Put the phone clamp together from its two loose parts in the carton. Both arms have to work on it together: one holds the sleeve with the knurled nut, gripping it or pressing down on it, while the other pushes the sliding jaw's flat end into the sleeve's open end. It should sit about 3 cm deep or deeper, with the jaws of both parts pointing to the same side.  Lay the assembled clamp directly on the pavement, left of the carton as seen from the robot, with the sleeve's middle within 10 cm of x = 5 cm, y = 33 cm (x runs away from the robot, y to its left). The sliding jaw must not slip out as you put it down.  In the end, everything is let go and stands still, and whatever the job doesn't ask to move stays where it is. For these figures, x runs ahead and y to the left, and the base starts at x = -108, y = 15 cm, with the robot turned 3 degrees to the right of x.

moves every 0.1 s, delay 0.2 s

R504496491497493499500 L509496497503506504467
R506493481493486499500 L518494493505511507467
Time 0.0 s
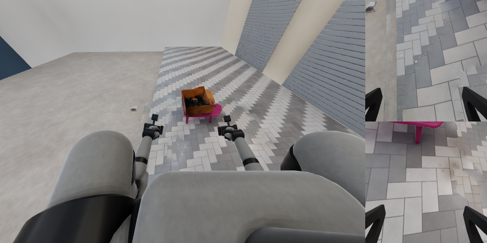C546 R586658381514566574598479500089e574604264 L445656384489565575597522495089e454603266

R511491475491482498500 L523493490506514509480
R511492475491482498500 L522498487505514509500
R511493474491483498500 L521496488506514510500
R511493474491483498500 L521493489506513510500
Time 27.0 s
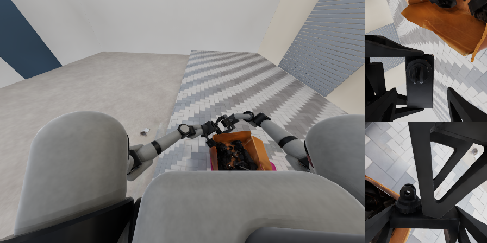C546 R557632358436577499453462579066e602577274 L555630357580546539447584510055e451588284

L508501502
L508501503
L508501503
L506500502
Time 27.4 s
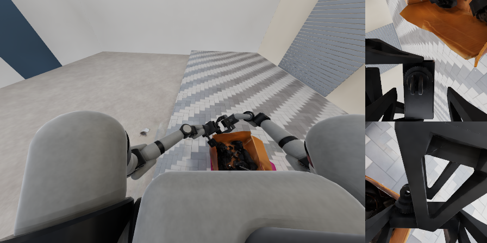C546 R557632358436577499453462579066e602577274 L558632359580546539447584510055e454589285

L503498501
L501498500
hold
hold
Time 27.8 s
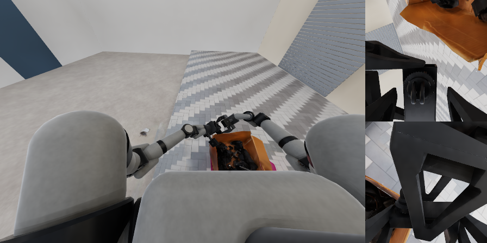C546 R557632358436577499453462579066e602577274 L559633359580546539447584510055e456589286

hold
hold
hold
hold
L500500500501500500460
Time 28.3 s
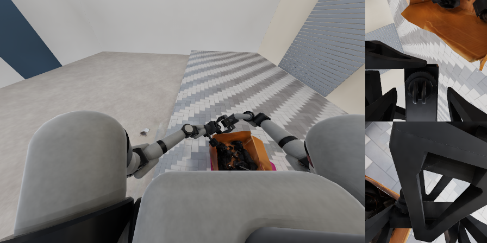C546 R557632358436577499453462579066e602577274 L559632359580545539448585510055e456589286

L500500500501500500460
L500500500500500500460
L500500500500500500468
L500500500500500500468
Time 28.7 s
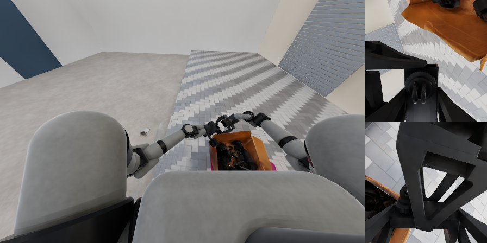C546 R557632358436577499452462579066e602577274 L559632359581545539448584511033e456589286

L500500500500500500468
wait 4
R500500500500500500517
R500501500500500500517
R500500500500500500516
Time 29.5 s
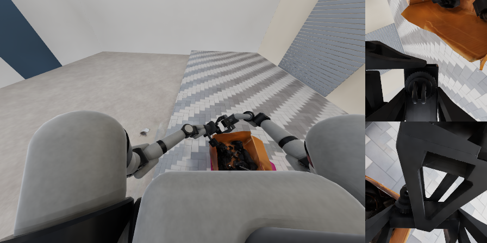C546 R557632358436577499452462579066e602577274 L559632359581545539448584511032e456589286

hold
hold
hold
hold
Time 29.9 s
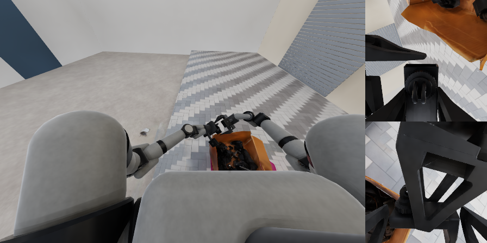C546 R557632358436577499452462579081e603576274 L559632359581545539448584511032e456589286

R513487499
R525474498
R535484491499507495500
R533496486498513491500
R529515474494515490500
R529524469492515489500
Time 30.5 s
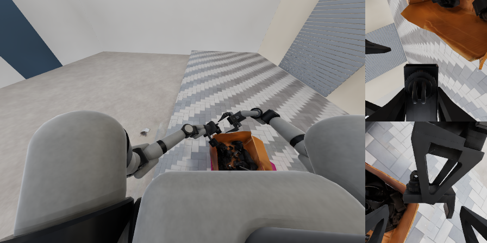C546 R564626357437578500454463581081e607572272 L559632359581545539448584511032e456589286

R520516479495510493500e515480483
R520510483496509493500
R524511481496513491500
R517511482496509493500
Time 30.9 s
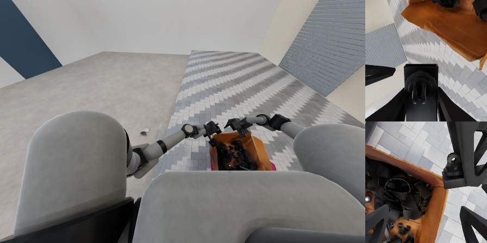C546 R574631348449586506468475591081e616563260 L559632359581545539448584511032e456589286

R519514480495509493500
R522514479495513492500
R518511482497509493500
R518513480496509493500
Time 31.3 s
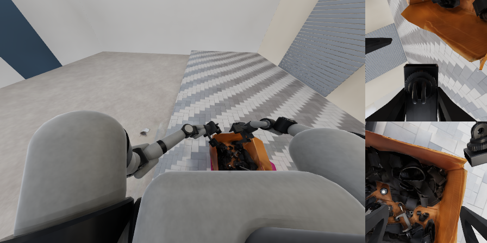C546 R581635342458591508480482596081e620554257 L559632359581545539448584511032e456589286

R522514478495513492500
R518512481496509493500
R519513482496510493500
R520514479496513491500
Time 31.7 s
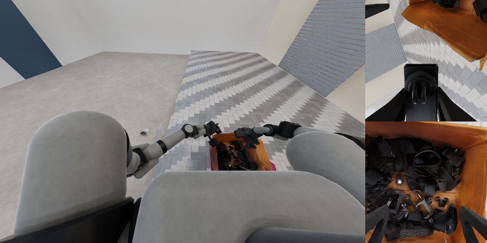C546 R589639334468595509493489599081e622545255 L559632359581545539448584511032e456589286

R523519475494515489500
R521519477494515490500
R519522480495515491500
R519526479494514491500
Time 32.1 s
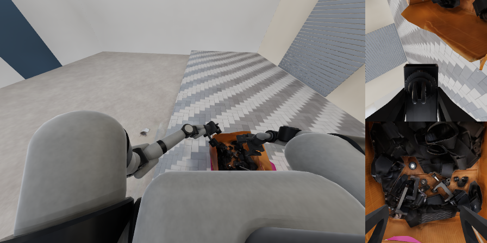C546 R597645327482598507511495599081e622541255 L559632359581545539448584511032e456589286

R512520484496509494500
R507522488497508495500
R510523491497510493500
R506525490497510494500
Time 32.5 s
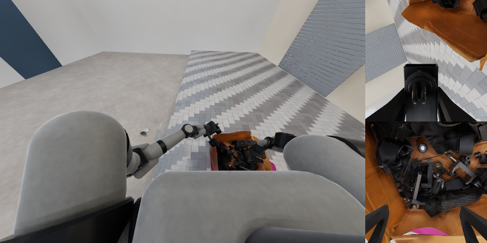C546 R603653320493600502527500596081e622545254 L559632359581545539448584511032e456589286

R503515493498506497500
R503512495498504497500
R505512495498505496500
R504513494498505497500
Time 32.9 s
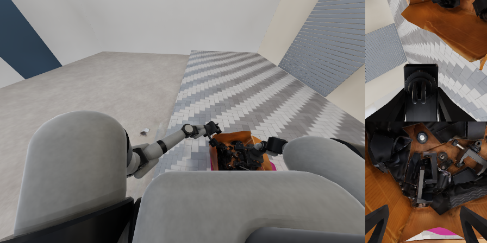C546 R605659317500600500537500593081e621553252 L559632359581545539448584511032e456589286

R502512494498504498500
R504510495498504498500
R503509496498504498500
R503509496498503497500
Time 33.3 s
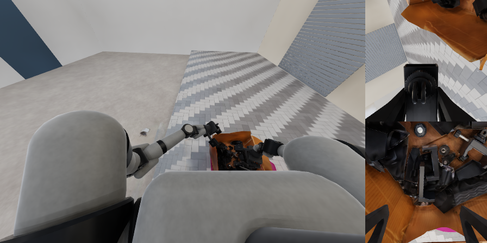C546 R607664316504600498543500590081e619559252 L559632359581545539448584511032e456589286

R503508496499503497500
R502505499
R503502500
R503501500
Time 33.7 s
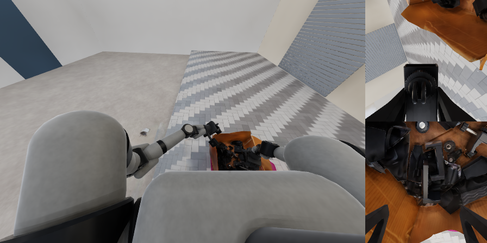C546 R607667315506600495546502589081e618563251 L559632359581545539448584511032e456589286

R503501500
R503501500
R502501500
hold
hold
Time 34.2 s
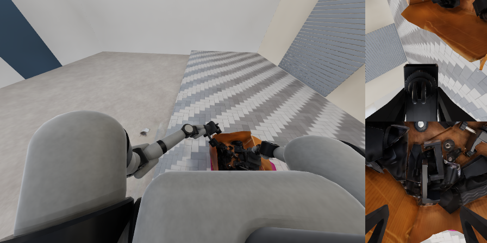C546 R607667315507600495547501588081e618563251 L559632359581545539448584511032e456589286

hold
R506514497499500499460
R510528494499500499460
R506529491498500501463
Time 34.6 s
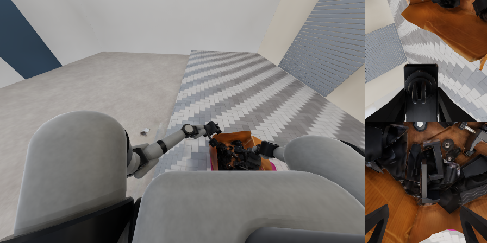C546 R609668315508600496547500588074e618564251 L559632359581545539448584511032e456589286

R500526492498500502483
R501523496
R501521496
R498516496
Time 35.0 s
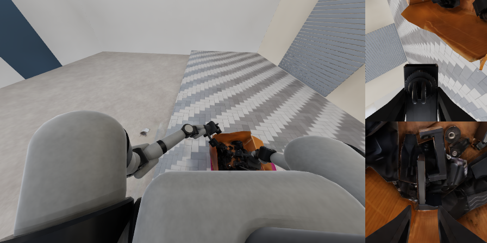C546 R613678313509599494548500588030e615571250 L559632359581545539448584511032e456589286

R497513497
R498512498
R498511498
R497509498
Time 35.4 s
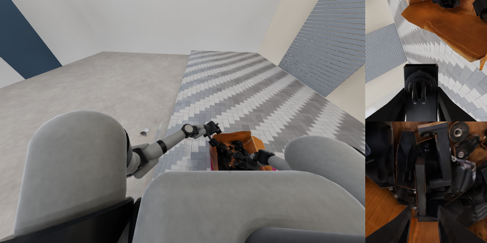C546 R614684312509599494548501588030e613575250 L559632359581545539448584511032e456589286

R497508499
R498508499
R498508499
R498505500
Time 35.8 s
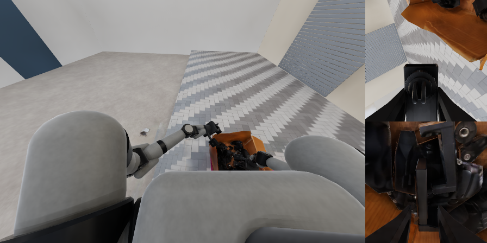C546 R614688311509599493548502588030e611578250 L559632359581545539448584511032e456589286

R497502501
R497500501
R498500501
hold
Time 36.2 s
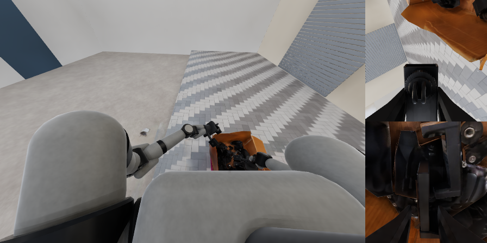C546 R614689311509599493548502588030e610579250 L559632359581545539448584511032e456589286

hold
hold
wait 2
R500500501500499499471
R500500501500500499471
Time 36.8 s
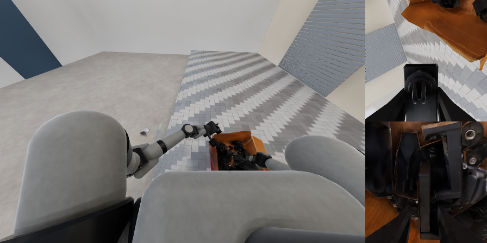C546 R614689311508599493548502588030e610579250 L559632359581545539448584511032e456589286

R500499501500500500484
R501500499500500500495
R502500499500500499495
R500500499500501500495
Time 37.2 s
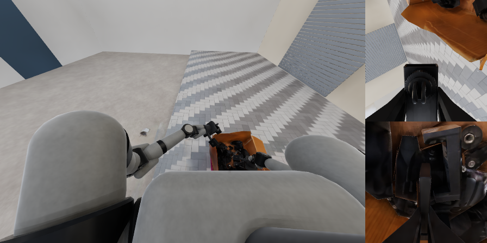C546 R613689311509599494547502588006e611578251 L559632359581545539448584511032e456589286

R499480501
R497461502
R496447506500503504495
R498444508500507508495
R495445507500510511495
R489448506500511513495
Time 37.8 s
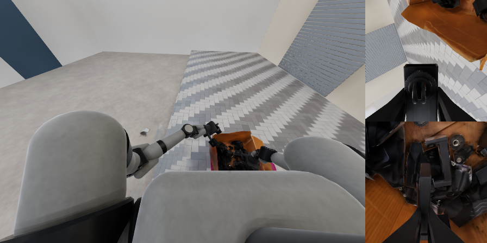C546 R610677312504600494549504587006e615571250 L559632359581545539448584511032e456589286

R479459508500512513495
R473468513500511513495
R466479515501510513495
R467486516501509511495
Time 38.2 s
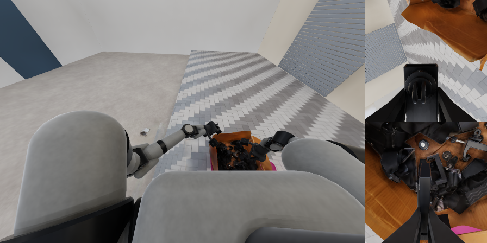C546 R603655317482598496563515576006e621553252 L559632359581545539448584511032e456589286

R467489518502508509495
R464491517501508510495
R464491518502508511495
R464490519502508511495
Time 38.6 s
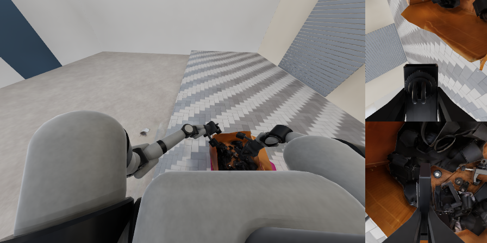C546 R592651322468595499569524569006e621555253 L559632359581545539448584511032e456589286

R478494512501505506495
R482493514501504504495
R482492516501504503495
R479491518501503505495
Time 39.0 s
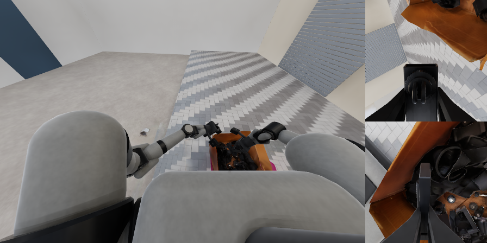C546 R579647328456590504571533562006e618563254 L559632359581545539448584511032e456589286

R486494511500502503495
R492495510
R493495511
R494495511
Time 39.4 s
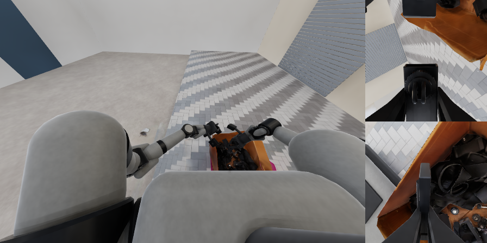C546 R573645333452588506572535560006e616567256 L559632359581545539448584511032e456589286

R496495509
R496496507
R496497506
R496497506
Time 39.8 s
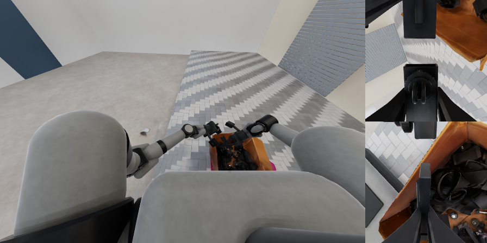C546 R571643337452588507573535559006e614569260 L559632359581545539448584511032e456589286

R496496507
R498498504
R499499502
hold
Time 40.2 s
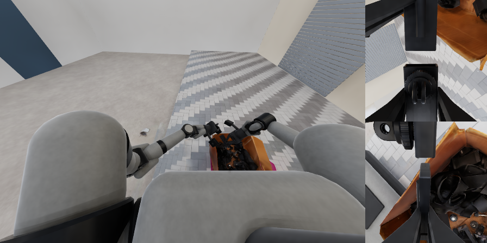C546 R569642339452588507572535559006e613569261 L559632359581545539448584511032e456589286

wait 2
R501500501500499500494
R501499501499498499494
R500498503
R498496505
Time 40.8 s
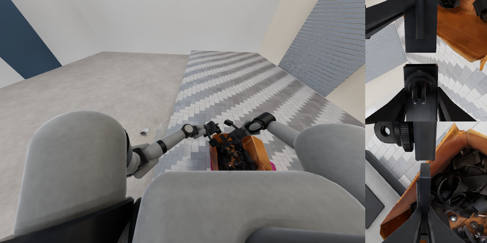C546 R569642339452588506572535560006e613569262 L559632359581545539448584511032e456589286

R498497505
R498498504
R498499502
hold
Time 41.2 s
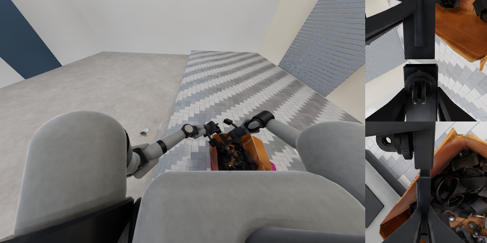C546 R569641341453588505572535560006e613569264 L559632359581545539448584511032e456589286

hold
hold
R499500501500498500494
R498499502
R498498504
